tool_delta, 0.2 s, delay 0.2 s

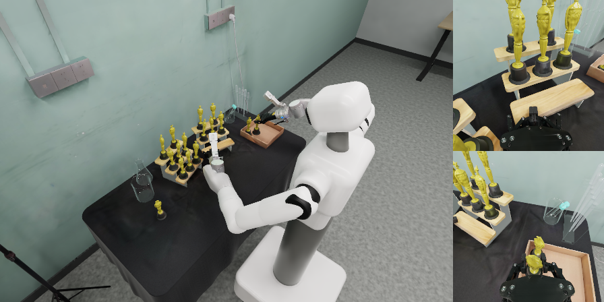R 188 962 1268, -75 55 36, 42 -2 91, 29. L -84 1045 1091, -19 37 91, 98 0 20, 0. Camera 1115, 0 69 72, 100 0 0

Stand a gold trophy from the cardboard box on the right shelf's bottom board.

R558410526501501500471
